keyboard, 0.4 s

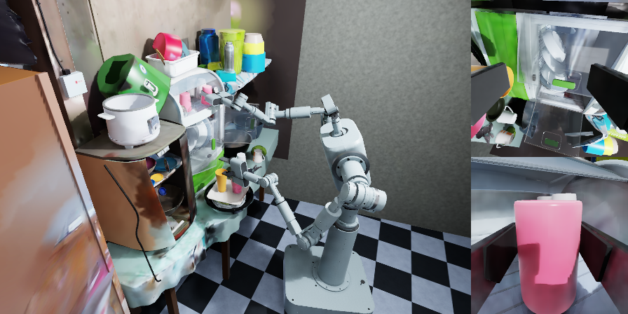R -181 596 1770, -62 -4 78, 78 4 62, 64. L -69 891 1355, -69 14 71, -16 -99 4, 88. Base. Camera 1238, 0 52 85, 100 0 0

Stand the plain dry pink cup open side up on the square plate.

R> d21 r7 s9 i2 e1 j2 x4
